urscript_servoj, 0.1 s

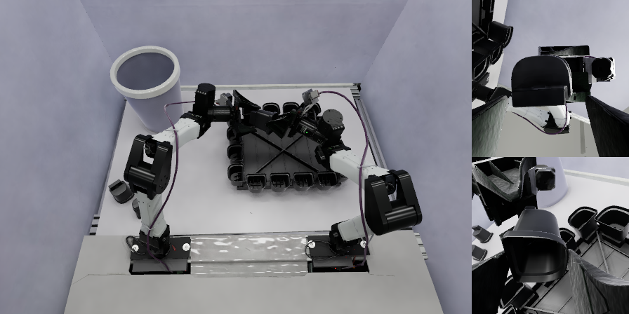R joints 13 84 44 41 -39 28, 376 -90 248, 61 80 -1, 71 -54 -45, 61. L joints -23 112 79 10 56 -93, 388 -27 245, 17 -96 -22, 40 -13 91, 85. Camera -169 45 960, 49 0 -87, -2 -100 -1
servoj([0.2341, 1.4602, 0.7653, 0.7154, -0.6862, 0.4823]) # right
rq_move(74) # right
servoj([-0.4027, 1.9479, 1.3755, 0.1755, 0.9689, -1.6179]) # left
rq_move(3) # left

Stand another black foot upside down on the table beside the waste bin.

servoj([0.2392, 1.4559, 0.7648, 0.7474, -0.6812, 0.4808]) # right
rq_move(195) # right
servoj([-0.4296, 1.9892, 1.4123, 0.2063, 0.9554, -1.6502]) # left
rq_move(2) # left
